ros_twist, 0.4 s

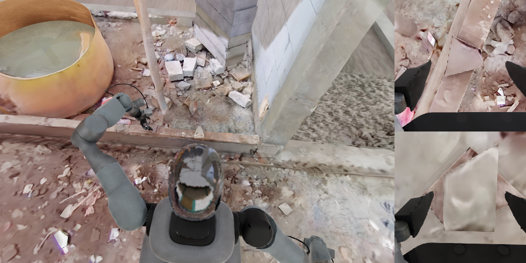R -38 -744 73, -8 -33 -94, -97 24 0, 87. L 606 343 408, 14 -35 -93, -93 -38 0, 91. Camera -102 -3 1540, 52 3 -85, 9 -100 2

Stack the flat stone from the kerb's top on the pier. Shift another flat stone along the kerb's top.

right_twist: {linear: {x: -0.001, y: -0.001, z: 0.074}, angular: {x: 0.00, y: -0.01, z: 0.00}}
right_gripper: {position: 0.089}
left_twist: {linear: {x: 0.000, y: 0.000, z: 0.000}, angular: {x: 0.00, y: 0.00, z: 0.00}}
left_gripper: {position: 0.091}
